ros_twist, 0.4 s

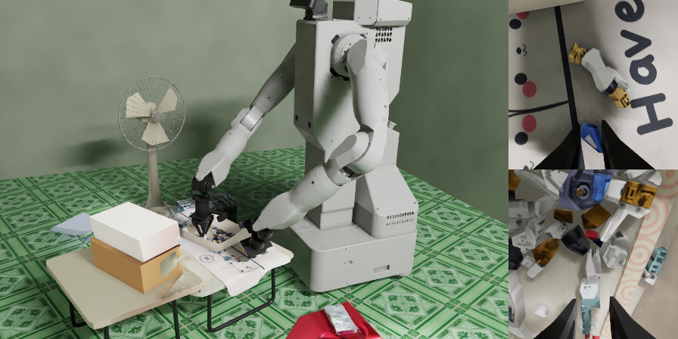R 563 1 33, 0 1 -100, 70 71 1, 26. L 427 203 17, 0 -57 -82, -97 -19 13, 18. Camera 958 1705 940, -32 -88 -34, -94 34 0

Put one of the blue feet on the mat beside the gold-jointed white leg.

right_twist: {linear: {x: -0.001, y: 0.000, z: -0.017}, angular: {x: 0.00, y: 0.00, z: 0.00}}
right_gripper: {position: 0.027}
left_twist: {linear: {x: 0.000, y: 0.000, z: 0.000}, angular: {x: 0.00, y: 0.00, z: 0.00}}
left_gripper: {position: 0.016}
